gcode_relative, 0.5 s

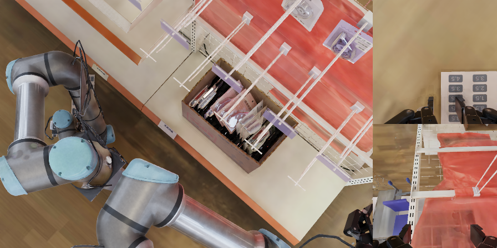R 371 -368 1088, 83 0 -55, 2 100 3, 88. L 40 590 18, 0 1 -100, 76 65 1, 36. Camera 98 -19 2134, 14 12 -98, 66 -75 0

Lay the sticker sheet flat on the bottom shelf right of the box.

T2 G91 G1 X0.1 Y0.2 Z-4.3 A0.0 B0.0 C0.0 S36.4
